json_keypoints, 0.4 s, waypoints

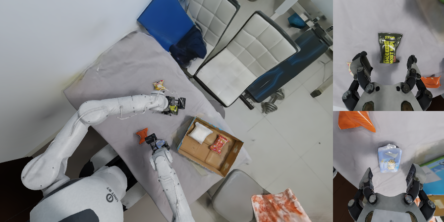R 365 -7 75, 2 12 -99, 99 -17 0, 97. L 585 168 75, 24 -20 -95, -68 -73 -1, 100. Camera 498 86 1146, 5 7 -100, 78 -62 -1
{"right": {"points": [362.6, -21.3, 194.0, 307.0, 2.9, 75.0, 422.6, -16.5, 74.8]}, "left": {"points": [556.6, 192.2, 188.7, 544.4, 124.1, 73.9, 626.0, 211.5, 75.6]}}

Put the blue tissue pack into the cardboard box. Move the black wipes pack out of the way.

{"right": {"points": [363.6, -23.9, 139.1, 307.2, -1.8, 19.8, 423.9, -20.2, 19.8]}, "left": {"points": [555.2, 193.2, 132.5, 542.5, 125.5, 17.3, 624.4, 213.4, 19.3]}}
